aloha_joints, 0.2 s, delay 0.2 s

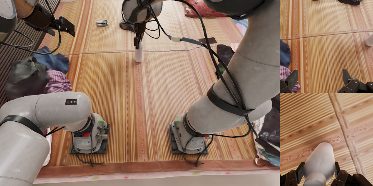R joints 16 22 12 -112 0 132 -43, 536 5 152, -5 6 -100, 94 -33 -6, 62. L joints 7 -64 3 -164 -2 127 12, 345 335 380, 45 -1 -89, -4 -100 0, 89. Camera -96 -6 712, 41 0 -91, 0 -100 0
[0.123, -1.108, 0.055, -2.869, -0.043, 2.220, 0.206, 1.00, 0.288, 0.380, 0.204, -1.951, -0.007, 2.307, -0.758, 0.70]

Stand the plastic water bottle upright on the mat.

[0.123, -1.108, 0.055, -2.869, -0.043, 2.220, 0.206, 1.00, 0.290, 0.387, 0.203, -1.945, -0.040, 2.316, -0.709, 0.25]
